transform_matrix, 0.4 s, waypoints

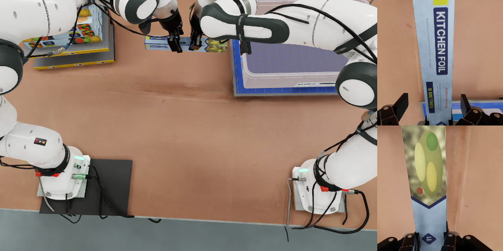R 442 19 270, -3 25 -97, -100 -3 2, 33. L 436 61 285, -1 -25 -97, 100 0 -1, 80. Camera -196 -1 1142, 33 1 -94, 5 -100 0
right matrix: 0.020 -0.999 -0.026 0.442 -0.967 -0.026 0.254 0.019 -0.254 0.020 -0.967 0.270; gripper: 0.033
left matrix: 0.001 1.000 -0.008 0.436 0.967 -0.002 -0.254 0.061 -0.254 -0.007 -0.967 0.285; gripper: 0.080

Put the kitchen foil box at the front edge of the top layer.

right matrix: 0.016 -1.000 -0.007 0.448 -0.972 -0.018 0.233 0.016 -0.233 0.003 -0.972 0.280; gripper: 0.000
left matrix: -0.020 1.000 0.005 0.449 0.968 0.021 -0.252 0.051 -0.252 -0.001 -0.968 0.283
